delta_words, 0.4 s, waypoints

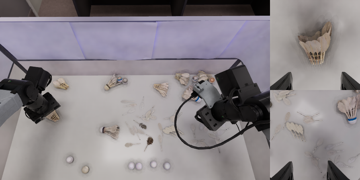R 227 553 173, -19 96 22, 79 2 61, 42. L -352 687 220, -12 99 4, 72 6 69, 58. Camera 763, 0 90 43, 100 0 0

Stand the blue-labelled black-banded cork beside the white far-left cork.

R tipaway 0 close 1 L left 6 down 54 near 1 tipaway 2 tipright 1
